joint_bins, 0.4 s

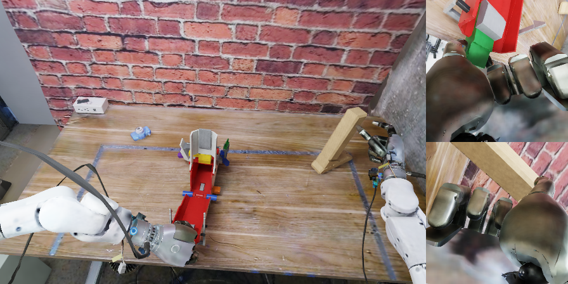R joints -50 -46 -4 -83 37 -4 -14, 708 -478 250, 85 52 0, -51 84 20, 70, tips -9 -121 249, -6 -204 250, 12 -136 156, 36 -137 150, 50 -146 133. L joints -7 83 88 -141 82 -35 5, 330 78 125, 52 -5 -85, -11 -99 0, 33, tips -42 149 229, -41 195 227, -16 150 130, 6 152 125, 21 163 111. Camera 35 -25 880, 68 4 -74, 7 -100 0

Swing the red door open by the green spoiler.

130 129 127 131 127 129 128 192 128 128 128 128 128 128 128 128 128 128 128 128 128 128 128 128 127 128 128 128 128 127 74 128 128 128 128 128 128 128 128 128 128 128 128 128 128 128
